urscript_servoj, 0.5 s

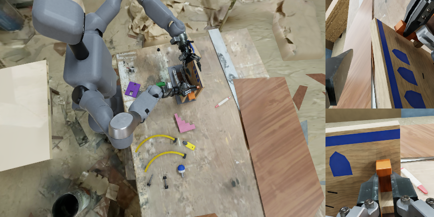R joints -116 -48 64 117 112 28 46, 640 -147 212, 96 15 -25, 16 -99 1, 14. L joints -51 -56 93 -84 -48 -25 13, 629 -66 262, 35 -89 -31, -62 3 -78, 79. Camera 379 -507 1088, 3 26 -96, 100 -8 1
servoj([-2.0282, -0.8442, 1.1246, 2.0503, 1.9632, 0.4918, 0.8038]) # right
rq_move(216) # right
servoj([-0.8941, -0.9770, 1.6253, -1.4692, -0.8448, -0.4373, 0.2324]) # left
rq_move(26) # left

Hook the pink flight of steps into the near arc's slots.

servoj([-2.0338, -0.8439, 1.1255, 2.0500, 1.9683, 0.4884, 0.8013]) # right
rq_move(177) # right
rq_move(25) # left
